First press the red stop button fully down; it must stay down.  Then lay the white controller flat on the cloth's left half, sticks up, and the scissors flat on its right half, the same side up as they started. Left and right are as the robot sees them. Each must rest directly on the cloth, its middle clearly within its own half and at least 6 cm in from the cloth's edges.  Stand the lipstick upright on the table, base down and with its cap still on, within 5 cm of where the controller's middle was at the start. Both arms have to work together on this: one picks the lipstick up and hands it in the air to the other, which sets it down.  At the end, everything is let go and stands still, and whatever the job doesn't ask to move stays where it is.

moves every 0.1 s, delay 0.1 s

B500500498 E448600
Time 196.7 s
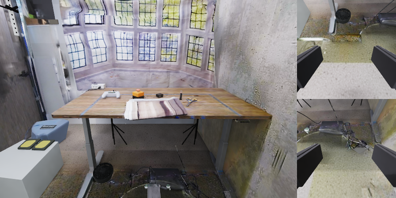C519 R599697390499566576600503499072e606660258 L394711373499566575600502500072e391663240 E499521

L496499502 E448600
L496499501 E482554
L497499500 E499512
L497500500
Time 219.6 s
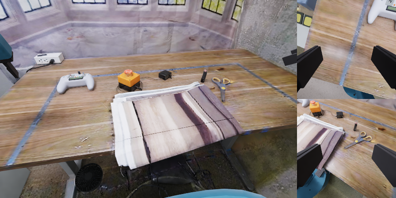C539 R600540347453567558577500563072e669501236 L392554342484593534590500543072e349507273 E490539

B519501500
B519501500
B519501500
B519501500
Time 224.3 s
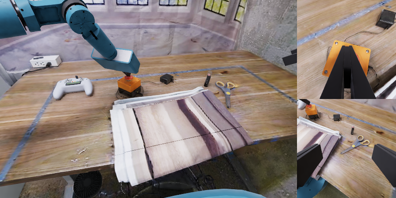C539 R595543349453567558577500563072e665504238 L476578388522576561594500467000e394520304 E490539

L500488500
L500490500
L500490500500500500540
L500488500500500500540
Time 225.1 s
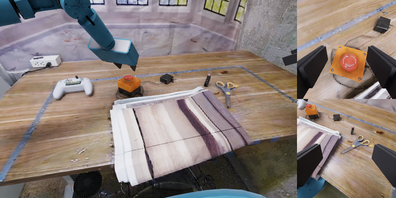C539 R595543349453567558577500563072e665504238 L475570389521577561594500467061e395517303 E490539

L500493500
hold
hold
hold
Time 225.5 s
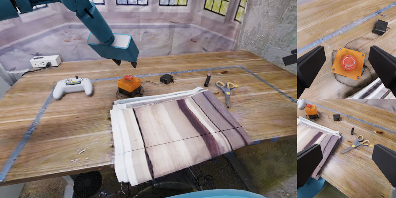C539 R595543349453567558577500563072e665504238 L475567389521577561594500467064e394516302 E490539

L482503501498497500500e491499499
L436511502494488501500e468497495
L387520498489478502500e443497489
L360528485485472502500e429500482
L361532471483471500500e427503477
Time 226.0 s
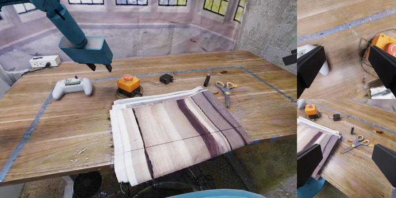C539 R595543349453567558577500563072e665504239 L441574386506585553600499490064e379516299 E490539

L387530465485475499500e438506476
L430520473491484500500e461505483
L474507489497495500500e485502493
L496501499
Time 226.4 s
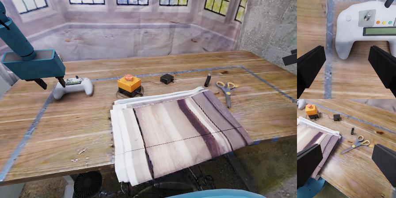C539 R595543349453567558577500564072e665504239 L400585374492593536598500521064e357518291 E490539

hold
hold
hold
L500504502
L500508504
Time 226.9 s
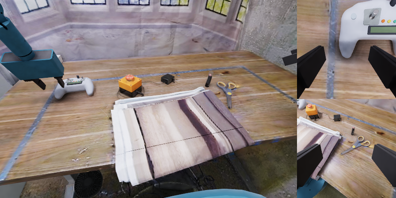C539 R595543349453567558577500563072e665504239 L400585374492593536598500521064e356518291 E490539

L501510504
L501510503
L500509503
L500509504500501499500
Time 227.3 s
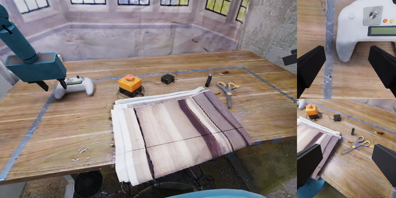C539 R595543349453567558577500563072e665504239 L400588376492593537598500520064e357519292 E490539

L500511502
L500513500
L500513500
L500513500
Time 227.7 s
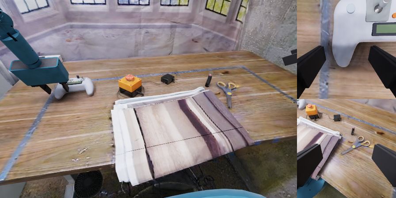C539 R595543349453567558577500563072e665504239 L401593377493593537598499519064e356522293 E490539

L500510500
L500508500
L500504500500500500460
L500501499500500500460
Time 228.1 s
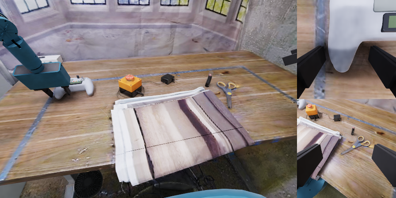C539 R595543349453567558577500563072e665504239 L401597377493593537598499519057e355523293 E490539

L500501500500500500460
L500500500500500500461
L500500500500500500461
L500501500500500500461
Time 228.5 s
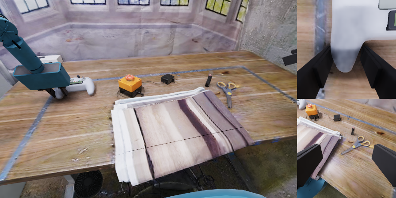C539 R595543349453567558577500563072e665504239 L401597377493593537598499519040e355523293 E490539

L500494500
L500488500
L500486500
L500486500
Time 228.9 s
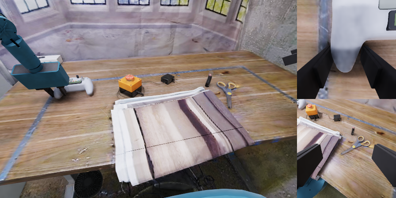C539 R595543349453567558577500563072e665504239 L400595376493593536598500519040e355523293 E490539

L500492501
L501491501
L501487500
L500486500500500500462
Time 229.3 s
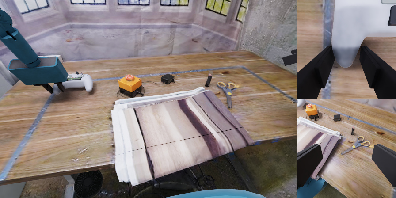C539 R595543349453567558577500563072e665504239 L400591376493593536598500519030e356521292 E490539

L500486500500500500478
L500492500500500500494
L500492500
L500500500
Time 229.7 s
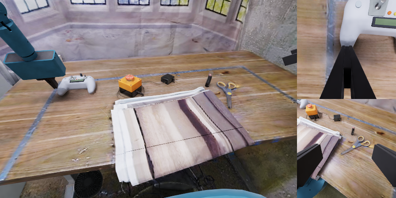C539 R595543349453567558577500563072e665504239 L400586377493593536598500520000e357519292 E490539

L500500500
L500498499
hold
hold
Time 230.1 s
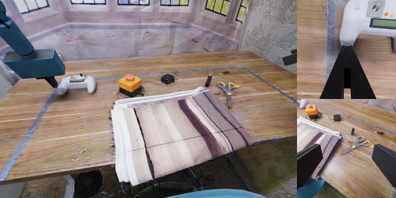C539 R595543349453567558577500563072e665504239 L400585377493593536598500519000e357518292 E490539

L500502503500501500540
L500504506500502500540
L500504507500502500540
L500505507500502500533
L500505507500503500517
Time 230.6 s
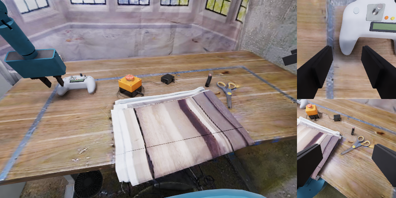C539 R595543349453567558577500563072e665504239 L400586379494593537599500517049e358520293 E490539

L500505507
L500505506500502500500
L500505506500503501500
L500508504
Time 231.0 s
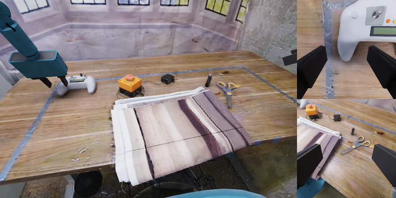C539 R595543349453567558577500563072e665504239 L400588381495593537599500514059e358521294 E490539

L501510501
L500511500
L500512500
L500512500
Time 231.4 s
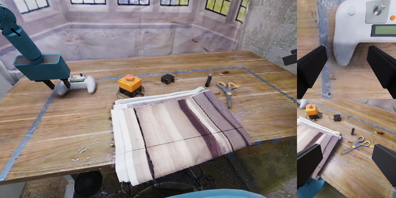C539 R595543349453567558577500563072e665504239 L401592383495593537599500512059e358523295 E490539

L500512499
L500509499
L500507500
L500504500500500500460
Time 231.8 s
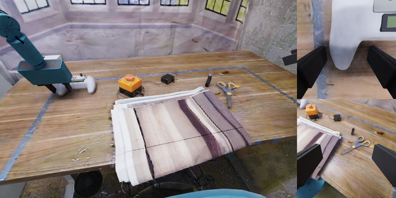C539 R595543349453567558577500563072e665504239 L401596382495593537599500512059e357525296 E490539

L499502500500500500460
L500500500500500500460
L500500500500500500461
L500500500500500500461
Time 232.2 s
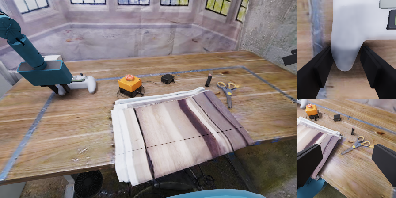C539 R595543349453567558577500563072e665504239 L401597383495593537599500512039e357526296 E490539

L500500500500500500461
L500494500
L500488500
L500486500
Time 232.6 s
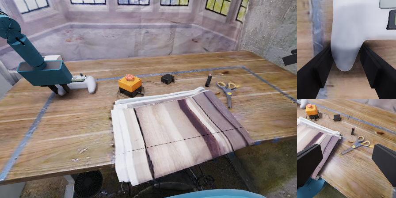C539 R595543349453567558577500563072e665504239 L400596382495593536599501512039e357525296 E490539

L500486501
L500492501
L501492500
L501488500
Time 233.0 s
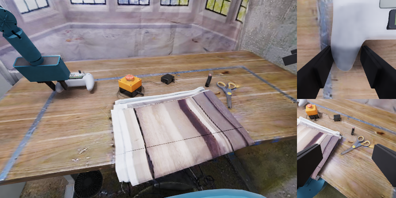C539 R595543349453567558577500563072e665504239 L400593382495593536599501512039e358524295 E490539

L500485501
L500485500
L501486500
L501486501
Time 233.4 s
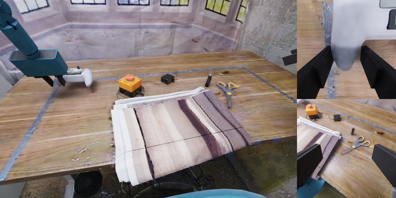C539 R595543349453567558577500563072e665504239 L400586382495593536599501512039e359521295 E490539

L500492500
L500498500
hold
hold
